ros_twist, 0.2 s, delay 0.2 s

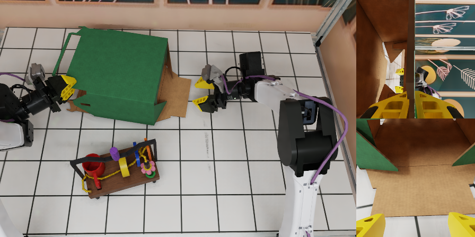R 481 -116 50, 15 89 -43, 98 -18 -3, 57. L 472 244 124, 58 -81 0, 1 0 100, 3. Camera 1 -4 859, 44 -5 -90, -3 -100 5

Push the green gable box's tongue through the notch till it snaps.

right_twist: {linear: {x: 0.005, y: -0.007, z: 0.002}, angular: {x: 0.00, y: 0.00, z: 0.00}}
right_gripper: {position: 0.057}
left_twist: {linear: {x: 0.000, y: 0.000, z: 0.000}, angular: {x: 0.00, y: 0.00, z: 0.00}}
left_gripper: {position: 0.000}
